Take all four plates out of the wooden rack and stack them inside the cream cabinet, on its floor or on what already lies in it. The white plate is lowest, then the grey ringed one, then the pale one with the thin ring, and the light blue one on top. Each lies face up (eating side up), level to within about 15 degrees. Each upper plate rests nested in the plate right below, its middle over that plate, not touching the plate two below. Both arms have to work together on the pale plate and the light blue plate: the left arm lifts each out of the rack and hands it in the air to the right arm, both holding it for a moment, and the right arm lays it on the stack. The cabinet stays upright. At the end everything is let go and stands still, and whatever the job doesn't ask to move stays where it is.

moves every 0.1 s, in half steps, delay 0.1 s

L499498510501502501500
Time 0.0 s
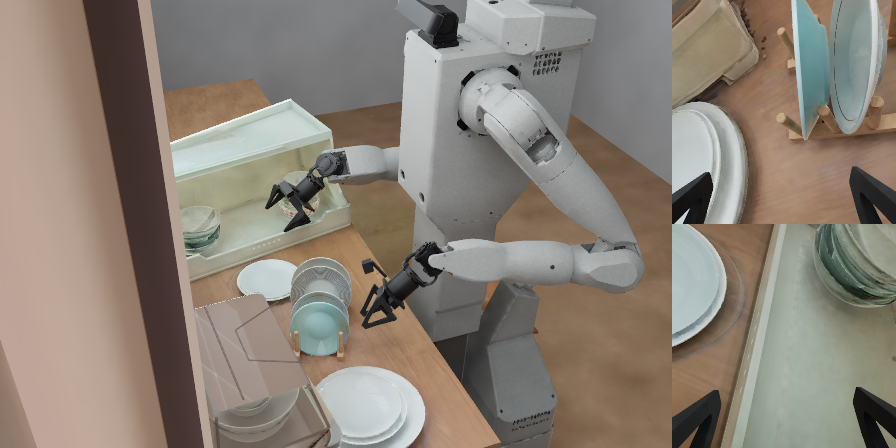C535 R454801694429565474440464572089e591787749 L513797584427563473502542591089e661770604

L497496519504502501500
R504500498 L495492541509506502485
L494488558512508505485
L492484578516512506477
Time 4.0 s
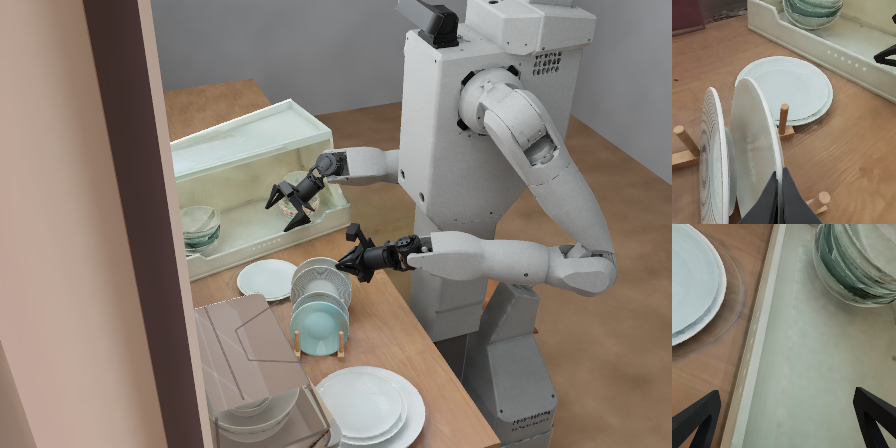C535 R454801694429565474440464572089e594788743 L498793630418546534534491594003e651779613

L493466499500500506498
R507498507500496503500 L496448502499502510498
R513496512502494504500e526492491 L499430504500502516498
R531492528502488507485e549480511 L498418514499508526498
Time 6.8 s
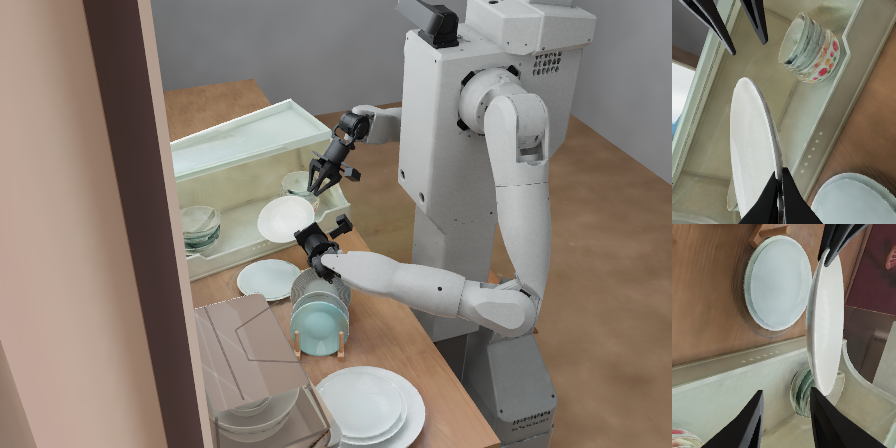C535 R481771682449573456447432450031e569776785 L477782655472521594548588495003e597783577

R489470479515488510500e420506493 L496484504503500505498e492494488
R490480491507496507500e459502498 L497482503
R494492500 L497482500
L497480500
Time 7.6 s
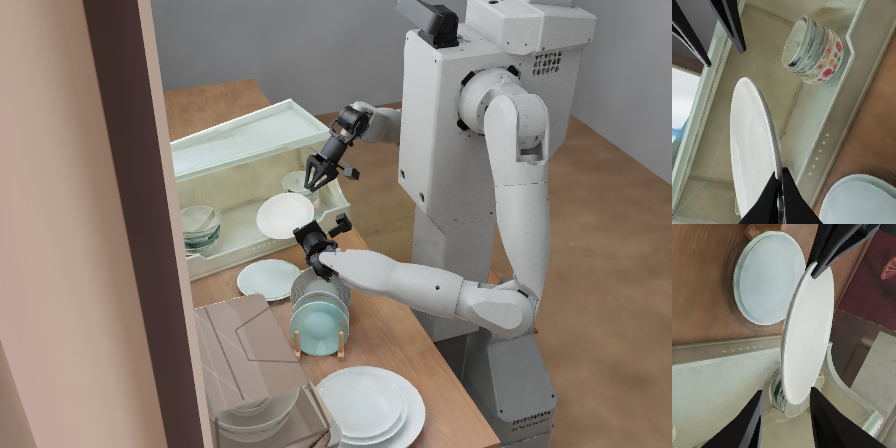C535 R479766680447574459453433442031e558777784 L477780656472519594546588496003e596782576

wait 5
R494506498497500503496
R491514495496502504500
R488526492498502506500
R482534490499504504500 Le495492485
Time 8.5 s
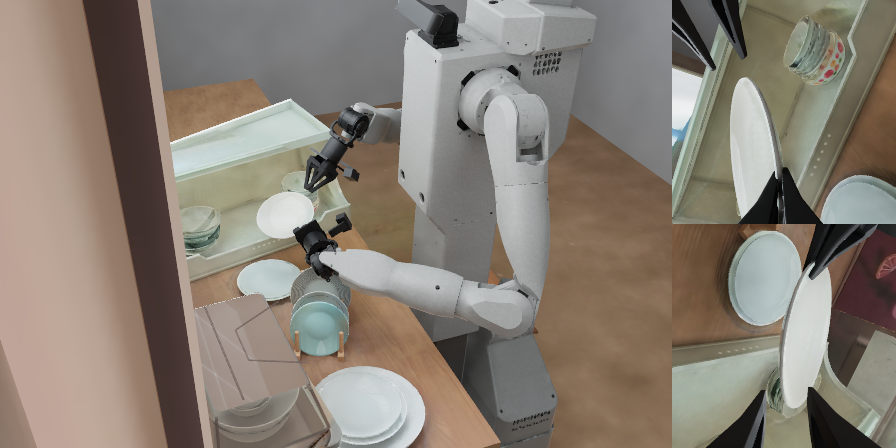C535 R478767679445572457454431444028e559777784 L477780656472519594546589496003e596782576

R479534487 Le493490481
R478528486
R482520487 L497502495
R482512490 L497500497
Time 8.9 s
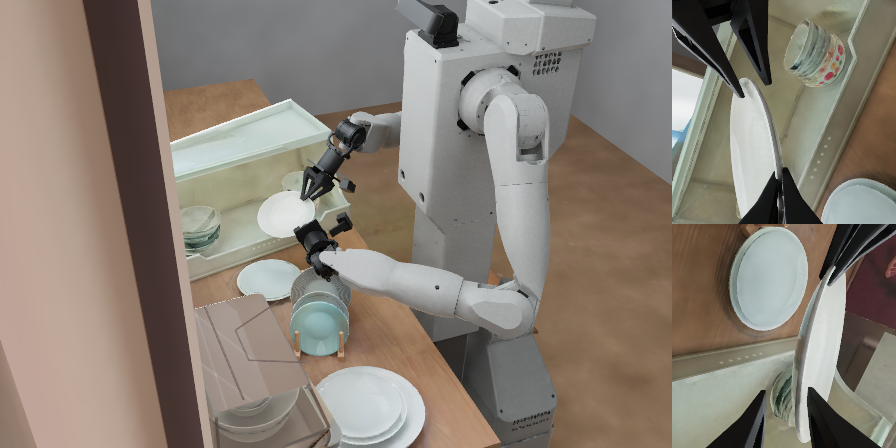C535 R476774677444572458453431444028e561778783 L477780657472518594546589496003e596781574

R490506494499500501473
R494502498499500501473 Le494492486
R497502500500500500487 Le495492488
L497496497
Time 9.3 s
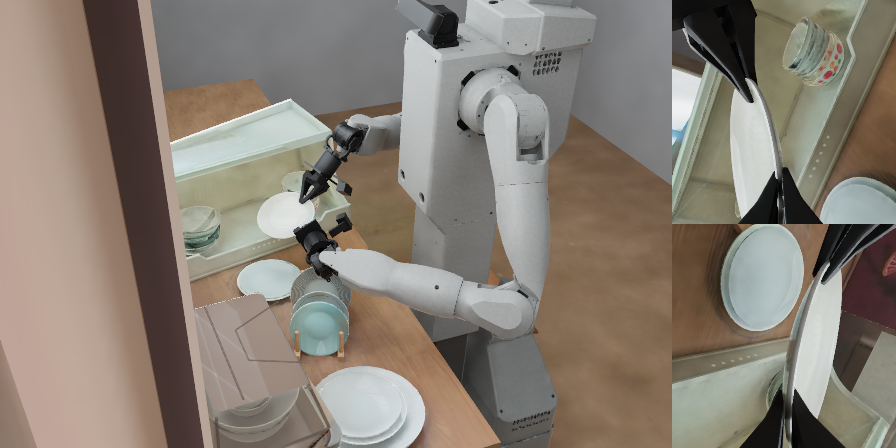C535 R474775676443570458454430445004e560778782 L477780657472519594546589496003e596781573

L497496497
hold
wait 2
L499498499501500499524
L500498500501500499524
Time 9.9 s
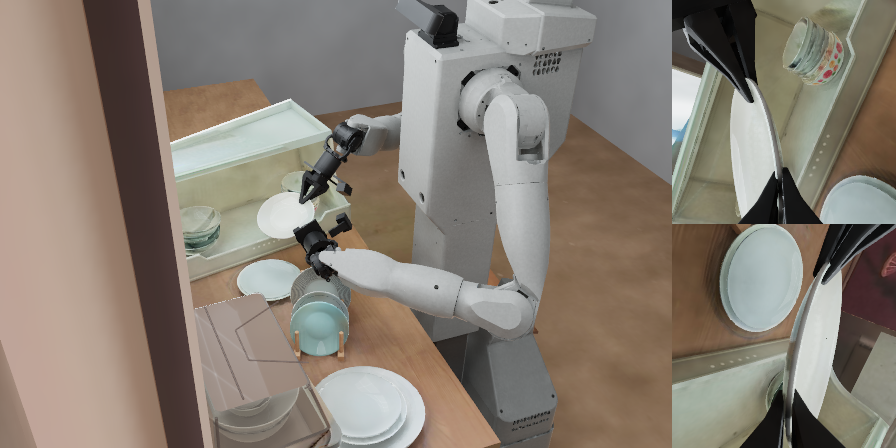C535 R474775676443570457454430445004e560779782 L477780656472519594546589496006e595780572

L504500490500500500518
R499496499 L510508482
R499496499 L514500472497500497500e512478462
L516494464497498495500e517470451
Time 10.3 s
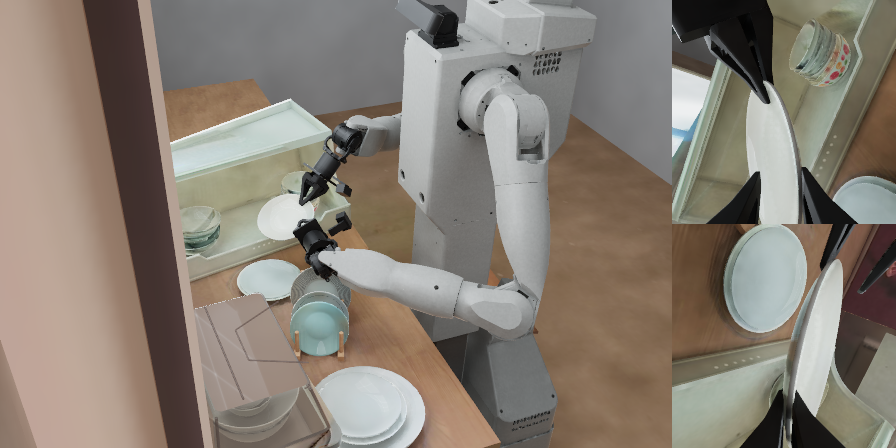C535 R473776676444571458453431445004e560779782 L477777655472516595545589498026e596779571

R496502507499504501497 L518486468494492486500
R491506510497510503497 L520480478492486482500
R480518528497524503497 L530484497494478476500
R474530538496532502497 L536494505498470469500
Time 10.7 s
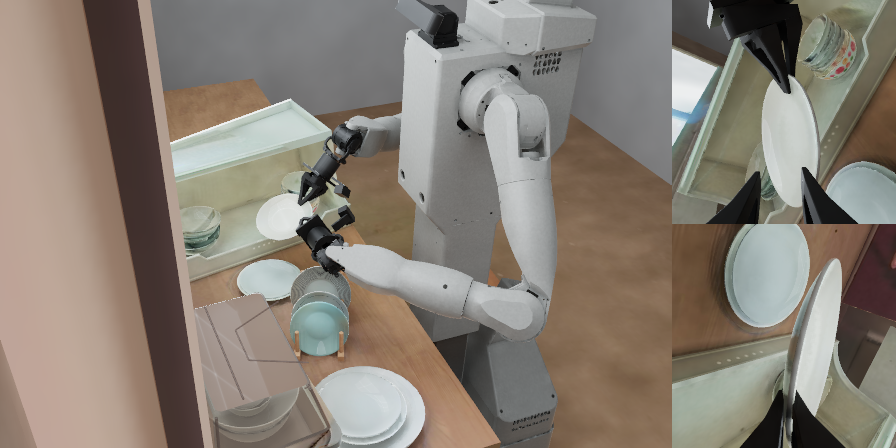C535 R471778679440571463450431448004e564779781 L478769648462521590553585503026e601774563

R465546555493544502497 L547514504505464464500
R461556565493552502497 L552526498509460465500
R453562574492558503497 L547538486510464471500
R473538543493534502497 L543542482509472478500
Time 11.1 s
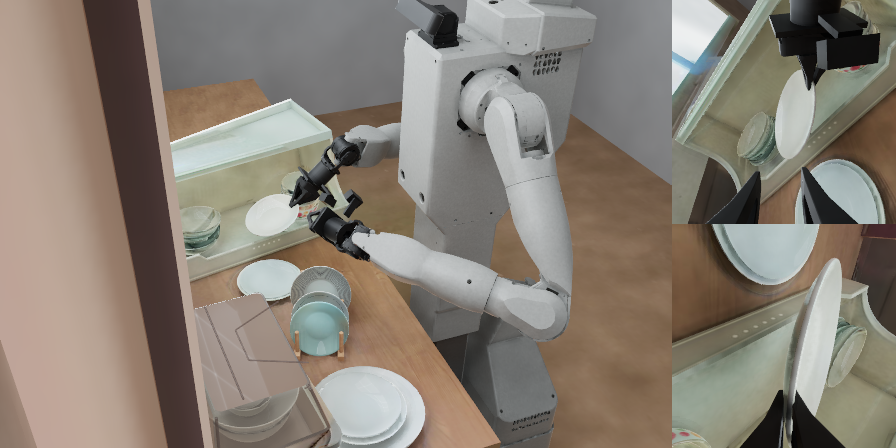C535 R465787690431569480438428467004e572780778 L483768648445523580564574522026e612773564

R466536545493534505497 L541544481510472480500
R473512527495522506497 L537540482506478481500
R458528551493536507497 L542540483507476480500
R476522527495522503497 L535536485507480483500
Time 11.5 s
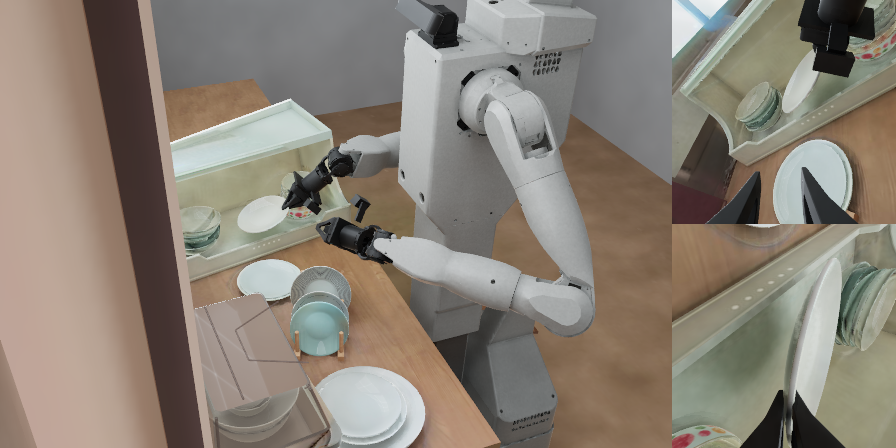C535 R459794699426567494434426485004e580783771 L488772643432524569564565541026e627772567

R459530546493532507497 L537536479510474482500
R473518527496520504497e528516442 L538538488507480483500
R460526539496526507497e528520423 L543540485510474480500
R478516515495514506497 L536534489507478483500
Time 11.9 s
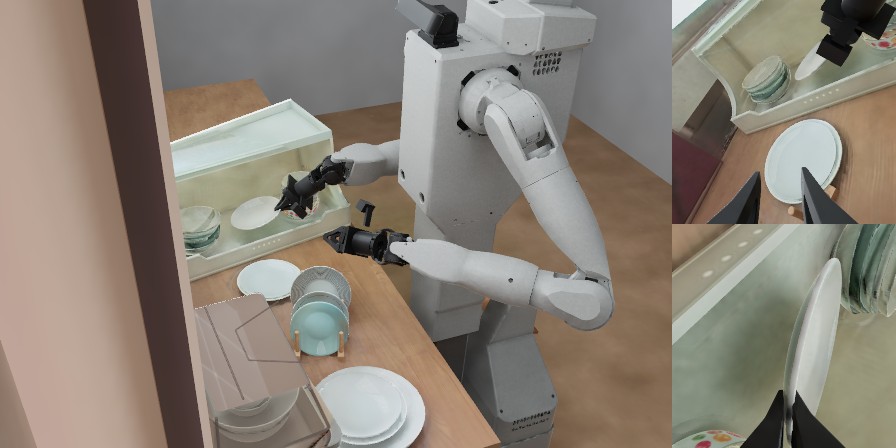C535 R452801708424565506435424499004e584785762 L494777637422527556560555558026e639770571

R467528525492520506497 L537534482512472481500
R474514523496514504497e511512448 L535534491510480482500
R469514529499514507497e511512440 L540536482512474481500
R485504502496506504497 L535534491507480483500
